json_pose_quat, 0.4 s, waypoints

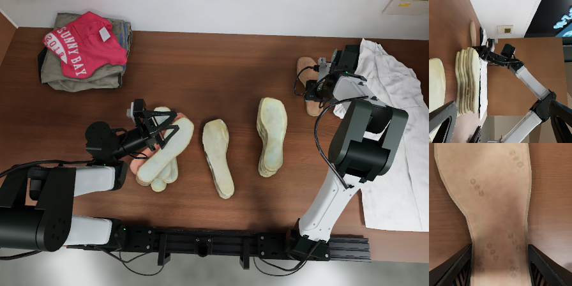R 503 -356 14, 40 -2 -92, -5 -100 0, 55. L 306 98 174, 49 -87 -4, 1 -3 100, 94. Camera 43 -25 810, 31 1 -95, 4 -100 0
{"right": {"position": [0.503, -0.356, 0.014], "rotation": [0.006, 0.978, -0.026, 0.205], "gripper": 0.055}, "left": {"position": [0.306, 0.098, 0.174], "rotation": [0.670, 0.696, 0.182, 0.180], "gripper": 0.094}}

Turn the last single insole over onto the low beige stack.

{"right": {"position": [0.502, -0.356, 0.014], "gripper": 0.049}, "left": {"position": [0.292, 0.095, 0.182], "rotation": [0.687, 0.692, 0.167, 0.147]}}
